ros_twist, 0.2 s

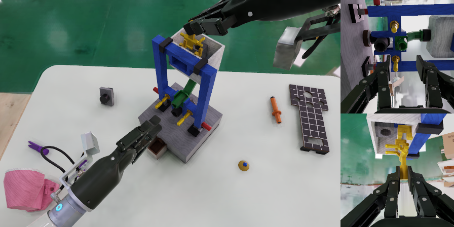R 568 -31 390, 42 63 -66, -83 56 0, 12. L 472 52 172, 76 -65 0, -1 -1 100, 40. Camera 238 -3 651, 49 4 -87, 2 -100 -3

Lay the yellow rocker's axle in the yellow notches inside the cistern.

right_twist: {linear: {x: 0.006, y: -0.009, z: -0.020}, angular: {x: -0.02, y: 0.04, z: 0.00}}
right_gripper: {position: 0.000}
left_twist: {linear: {x: 0.000, y: 0.000, z: 0.000}, angular: {x: 0.00, y: 0.00, z: 0.00}}
left_gripper: {position: 0.040}
